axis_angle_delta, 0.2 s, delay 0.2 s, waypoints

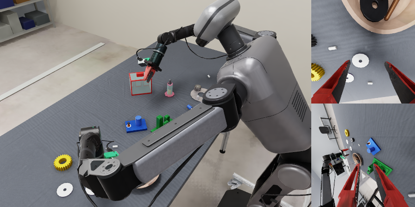R 474 -66 212, 0 74 -67, -11 -67 -74, 32. L 356 442 67, -2 1 -100, -94 35 3, 77. Camera -140 808 906, 42 -66 -63, -84 -54 0

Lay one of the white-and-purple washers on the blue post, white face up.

right position: 0.0 0.0 0.1; rotation: -0.34 -0.92 -0.21 0.2; gripper: 3.3
left position: 1.2 0.5 0.0; rotation: -0.11 -0.28 0.95 2.2; gripper: 7.8
